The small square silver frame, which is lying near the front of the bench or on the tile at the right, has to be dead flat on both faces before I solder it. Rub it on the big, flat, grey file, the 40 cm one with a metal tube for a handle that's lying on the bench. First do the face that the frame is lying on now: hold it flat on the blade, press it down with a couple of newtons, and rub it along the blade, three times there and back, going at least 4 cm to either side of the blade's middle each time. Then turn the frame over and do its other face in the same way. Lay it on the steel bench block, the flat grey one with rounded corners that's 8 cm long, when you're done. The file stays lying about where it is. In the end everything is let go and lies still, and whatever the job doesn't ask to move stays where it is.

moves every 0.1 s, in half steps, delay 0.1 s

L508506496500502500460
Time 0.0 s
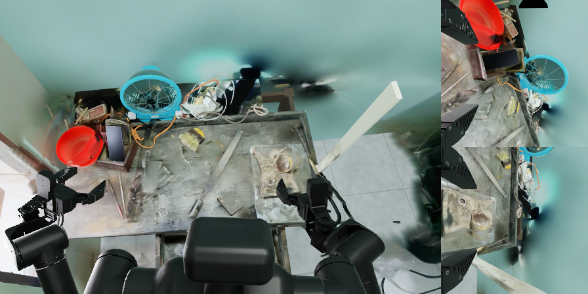C563 R561752348489556582599501513108e596734223 L395755352535556575591500458108e410742234

L519512493499504502460
L544528482496510502460
L562538476495516503472
L577550470493520505487
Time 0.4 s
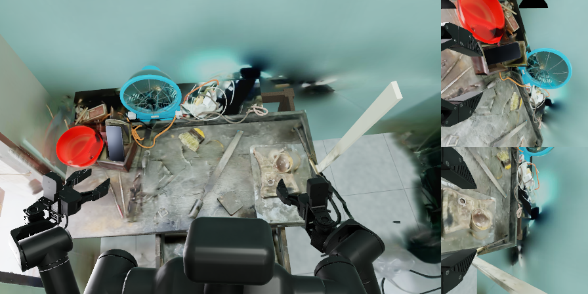C563 R561752348489556582599501513108e596734223 L400759350537558573589500454067e411742231

L586554465493522505494
L590556463493520505500
L588556464493520505500e496478461
L590554463492522504500e486476467
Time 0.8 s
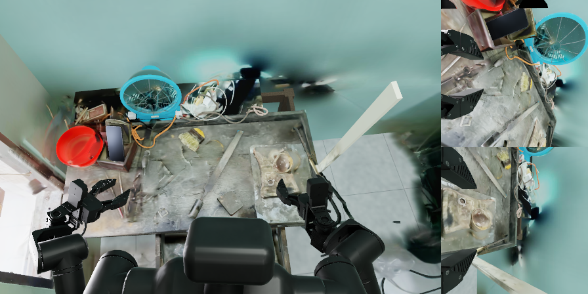C563 R561752348489556582599501513108e596734223 L417769344545562564581502442058e414740224

L590556461491524505500
L590554463492522506500
L590554463493522505500
L584548466493520502500
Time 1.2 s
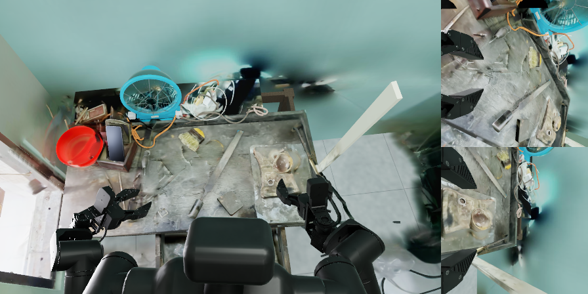C563 R561752348489556582599501513108e596734223 L434781336551567554572502430058e413736219

L574546468492518504500
L550532477495514503500e486492501
L536520485497508500500
L515510492
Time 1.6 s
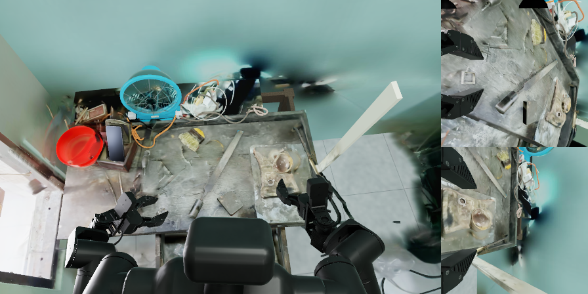C563 R561752348489556582599501513108e596734223 L447788331555570545563500423058e411735219

L505506497
hold
hold
hold
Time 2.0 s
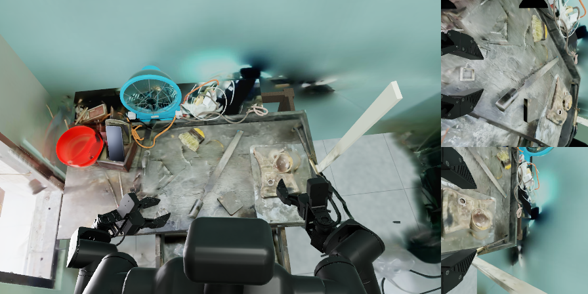C563 R561752348489556582599501513108e596734223 L448789331555571544563500422058e411735219

hold
L500506500500502500484
L498514499500502500484
L500520497500502500488
L500522497500502500495
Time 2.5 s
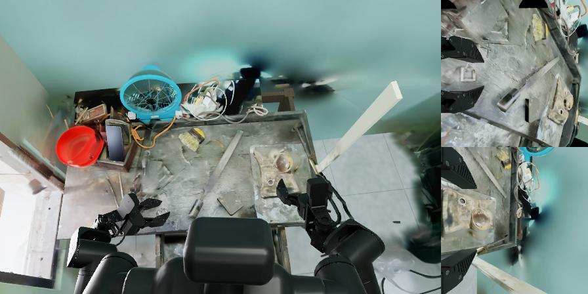C563 R561752348489556582599501513108e596734223 L448791331556570544562500422045e411735219

L498522499
L498520499
L498512499
L498508499
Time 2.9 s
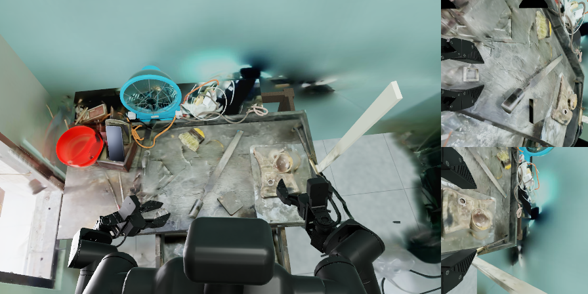C563 R561752348489556582599501513108e596734223 L448795330556570544561500421042e411736219

L500508500
L498510499
L497508497
L498508496
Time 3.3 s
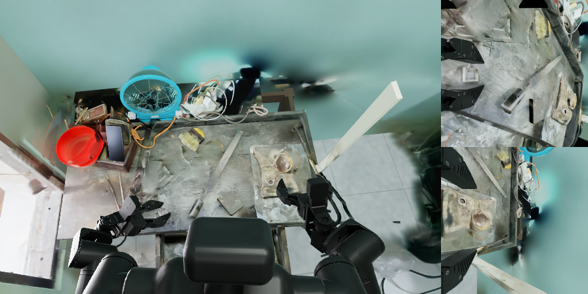C563 R561752348489556582599501513108e596734223 L448795331556570544561501421042e411736219

L498510496
L497510495
L497508495
L497508495
L497510495
L497508495
L497508495
L497508495
L497508495
L497508495
L497508495
L497504495
L497500495
L497496495
L495492496
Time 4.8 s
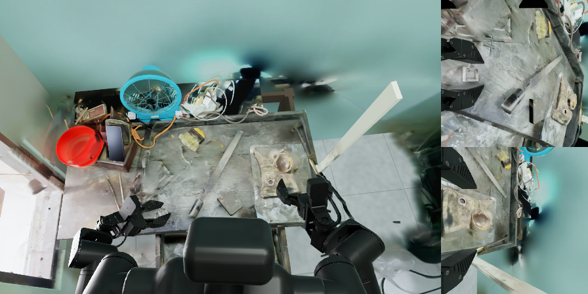C563 R561752348489556582599501513108e596734223 L448795330556570544561500421042e411736219

L497492497
L499492502
L500494500
L502494501
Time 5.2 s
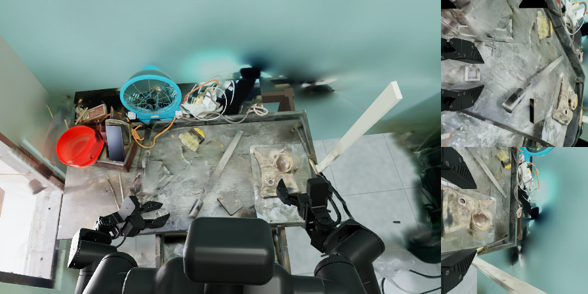C563 R561752348489556582599501513108e596734223 L448794330556571543562500421042e411735219

L502494501
L500494503
hold
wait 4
R493502505500500500460 L500500500500500500460
